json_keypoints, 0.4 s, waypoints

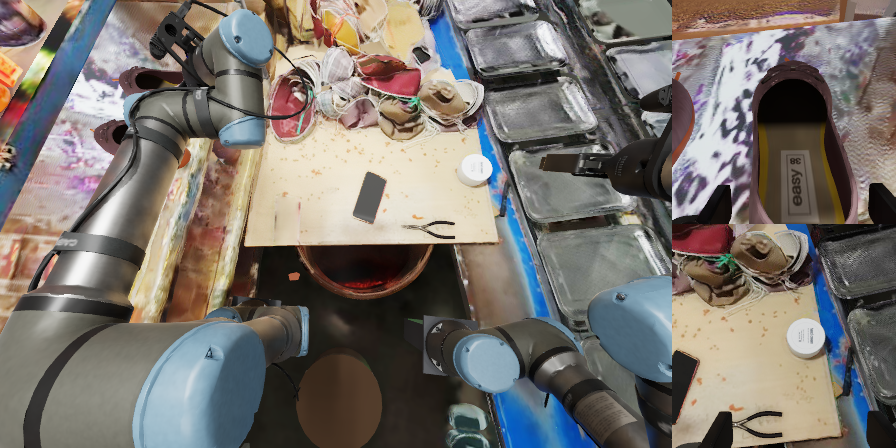R 370 -359 437, 51 3 -86, 0 -100 -3, 88. L 531 433 396, 21 80 -57, 97 -25 0, 88. Camera 105 9 869, 27 7 -96, 10 -99 -5
{"right": {"points": [309.6, -362.5, 540.7, 370.3, -305.1, 439.1, 370.5, -412.7, 435.4]}, "left": {"points": [506.1, 337.0, 463.9, 583.2, 418.9, 395.9, 479.1, 446.1, 395.7]}}

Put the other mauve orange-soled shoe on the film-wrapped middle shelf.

{"left": {"points": [488.7, 271.9, 476.6, 566.2, 354.2, 409.4, 462.1, 381.3, 408.7]}}
